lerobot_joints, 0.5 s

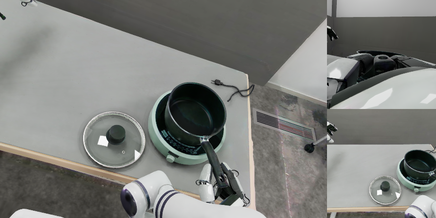R joints -147 109 -102 86 102 -109 317, 243 -40 167, 83 49 26, 48 -87 11, 25, tips 2 49 157, 4 100 161, -11 70 90, -29 70 82, -48 72 76. Camera -113 212 801, 59 -7 -80, 29 -91 30
{"j1.pos": -146.9, "j2.pos": 109.2, "j3.pos": -102.4, "j4.pos": 85.7, "j5.pos": 101.6, "j6.pos": -108.8, "j7.pos": 316.5, "grip.pos": 26, "thumb_x.pos": 2.5, "thumb_y.pos": 49.1, "thumb_z.pos": 156.9, "index_x.pos": 3.8, "index_y.pos": 99.8, "index_z.pos": 161.2, "middle_x.pos": -11.2, "middle_y.pos": 70.1, "middle_z.pos": 89.7, "ring_x.pos": -28.7, "ring_y.pos": 70.4, "ring_z.pos": 82.1, "little_x.pos": -47.7, "little_y.pos": 71.5, "little_z.pos": 76.2}

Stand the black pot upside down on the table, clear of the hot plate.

{"j1.pos": -136.0, "j2.pos": 112.9, "j3.pos": -97.5, "j4.pos": 106.9, "j5.pos": 103.9, "j6.pos": -105.7, "j7.pos": 320.6, "grip.pos": 0, "thumb_x.pos": 2.4, "thumb_y.pos": 49.2, "thumb_z.pos": 156.8, "index_x.pos": 3.8, "index_y.pos": 99.7, "index_z.pos": 161.1, "middle_x.pos": -11.2, "middle_y.pos": 70.1, "middle_z.pos": 89.7, "ring_x.pos": -28.7, "ring_y.pos": 70.4, "ring_z.pos": 82.1, "little_x.pos": -47.7, "little_y.pos": 71.5, "little_z.pos": 76.2}
